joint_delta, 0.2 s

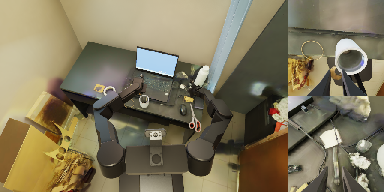R joints -57 38 81 -39 -70 23 20, 613 -342 40, 58 30 -76, 46 -89 0, 24. L joints 65 -16 -74 74 65 41 -89, 529 77 161, 3 -2 -100, -23 -97 1, 18. Camera -118 44 1298, 48 0 -88, -2 -100 -1

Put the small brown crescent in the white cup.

R500500500500500500500501 L500527462509508474514495
